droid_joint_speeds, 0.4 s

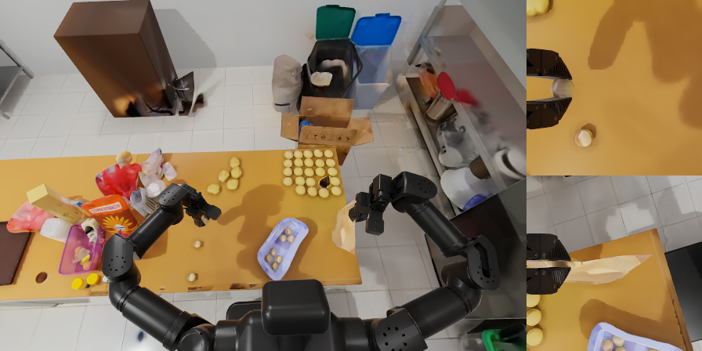R joints -93 -73 84 -102 -9 -42 102, 393 -312 240, 0 0 -100, 27 96 0, 9. L joints 82 119 70 -91 1 -3 -75, 462 331 87, 0 1 -100, -84 55 0, 26. Camera 53 54 1228, 49 0 -87, -4 -100 -2

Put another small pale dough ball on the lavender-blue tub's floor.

[0.00, 0.00, 0.00, 0.00, 0.00, 0.00, 0.00, 1.00, 0.00, 0.27, 0.05, -0.74, 0.10, 0.98, 0.00, 0.82]
